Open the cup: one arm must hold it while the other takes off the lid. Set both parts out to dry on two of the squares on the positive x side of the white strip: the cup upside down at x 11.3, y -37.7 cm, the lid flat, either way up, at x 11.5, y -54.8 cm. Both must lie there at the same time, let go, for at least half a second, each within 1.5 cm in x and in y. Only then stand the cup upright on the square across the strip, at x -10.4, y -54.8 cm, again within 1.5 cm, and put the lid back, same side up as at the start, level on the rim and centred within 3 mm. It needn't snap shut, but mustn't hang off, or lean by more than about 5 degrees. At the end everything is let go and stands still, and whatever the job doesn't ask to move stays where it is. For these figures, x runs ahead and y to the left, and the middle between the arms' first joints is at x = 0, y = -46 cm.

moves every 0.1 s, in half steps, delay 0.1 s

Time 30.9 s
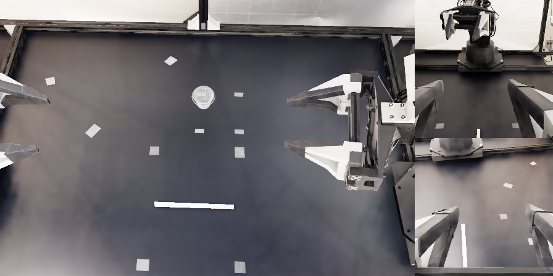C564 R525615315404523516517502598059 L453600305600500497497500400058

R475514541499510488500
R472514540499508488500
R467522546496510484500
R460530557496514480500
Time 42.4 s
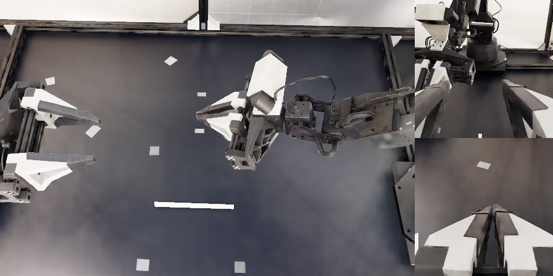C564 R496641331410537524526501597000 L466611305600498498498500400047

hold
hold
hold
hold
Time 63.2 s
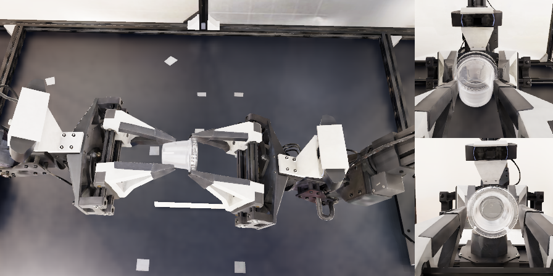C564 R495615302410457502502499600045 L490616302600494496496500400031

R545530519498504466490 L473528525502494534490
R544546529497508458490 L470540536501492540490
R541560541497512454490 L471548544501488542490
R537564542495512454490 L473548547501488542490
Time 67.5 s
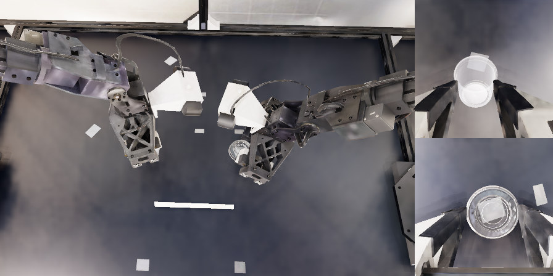C564 R516675331458590512531502595045 L471669331507600501525499403031

L512514499
L506514497
L503512496
L502510496
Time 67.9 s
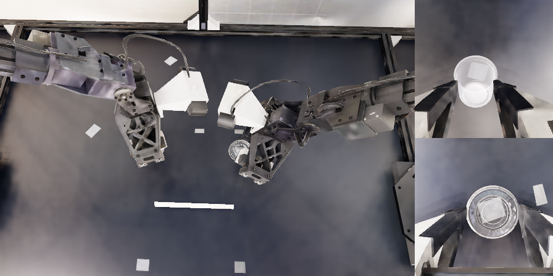C564 R516675331458590512532502595045 L473671332507600501525499403031

L502508496
R500500500500500500514 L500508496500500500518
R500498500500500500514 L500508496500500500518
R500500500500500500510 L500508496498500500512
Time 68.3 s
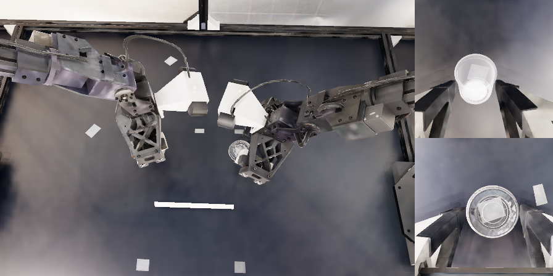C564 R516675331458590512532502595052 L474671332508600501525499403041

L498506496
L498504496
L498502498
L496502498
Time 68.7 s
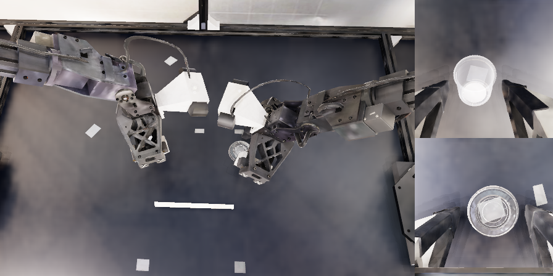C564 R516675331458590512532502595058 L474671331508600501526499403048

R500486500 L496492498
R502476500 L498480498
R510458501 L500464500
R516444502 L504450502
R514458502 L508454501
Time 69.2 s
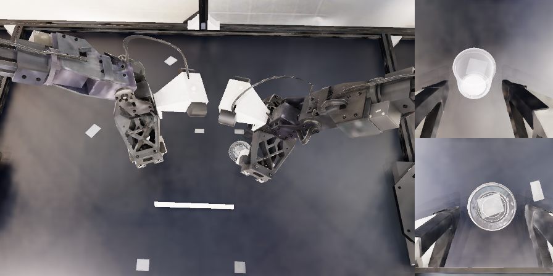C564 R517672331459590512532502595058 L472670331505600500526499403048

R510480499 L508468503
R507494495 L508480501
R507498495 L510482503
R507498495 L510482503
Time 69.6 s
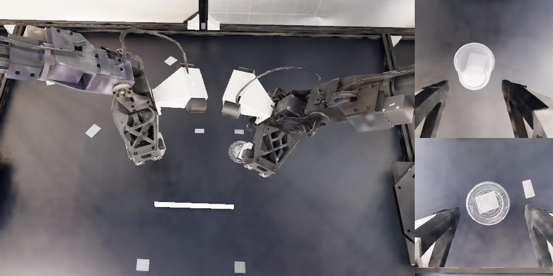C564 R517668331458590513532502595058 L472668331505600500526498403048

R507498495 L510482503
R506498497 L508486501
R504498498 L504490502
L502496500
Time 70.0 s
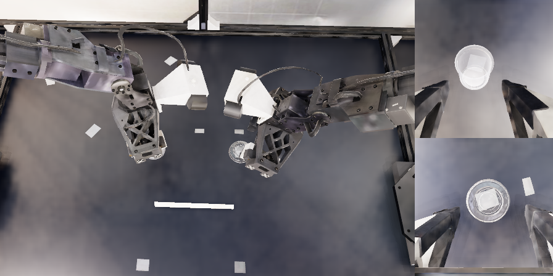C564 R518668331458590513532502595058 L473666331507600500525498403048

hold
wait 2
L502510502
L502520502
L502522502
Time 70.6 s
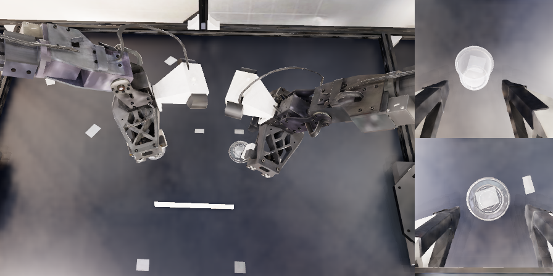C564 R518668331458590513532502595058 L474665331508600501525498403048

L498528500
L494532501
L494534499
L492532499
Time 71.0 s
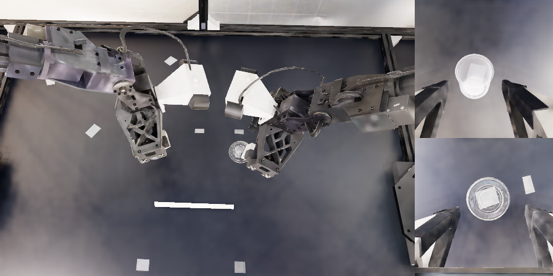C564 R518668331458590513532502595058 L475667332510600501525499403048

L490532499501500506500
L488534499501500506500
L486530498499500506500
L485526496499500506500
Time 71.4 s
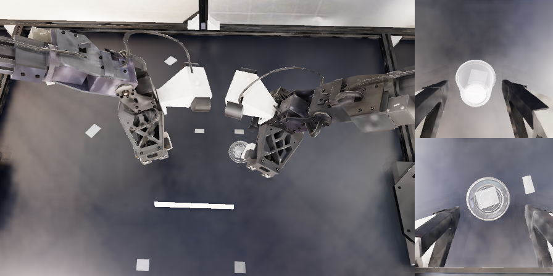C564 R518668331458590513532502595058 L476669332510599502525499403048

L485522496499500506500
L487522495499500506500
L485522496499498506500
L487520495499500506500
L489516495
